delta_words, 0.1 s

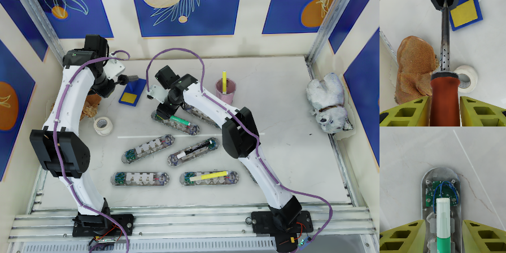R -119 889 591, -39 90 19, 44 0 90, 33. L -323 728 582, -20 91 38, 76 38 -52, 25. Camera 956, -2 86 50, 100 2 0

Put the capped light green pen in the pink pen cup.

R left 1 down 23 away 1 tipnear 1 tipright 1 close 10 L right 6 down 17 away 22 tipnear 1 cw 1 close 25
